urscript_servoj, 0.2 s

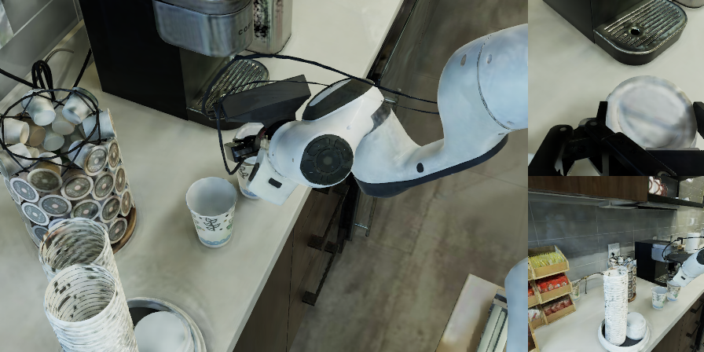R joints 38 -8 -56 -138 -102 159 -70, 570 -180 144, 60 -48 -63, -62 -79 1, 79. Camera 155 507 996, 32 -55 -77, -86 -50 0
servoj([0.6662, -0.1351, -0.9742, -2.4105, -1.7729, 2.7833, -1.2191])
rq_move(27)

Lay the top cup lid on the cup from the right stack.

servoj([0.6686, -0.0721, -0.9955, -2.3882, -1.8031, 2.8468, -1.1624])
rq_move(128)
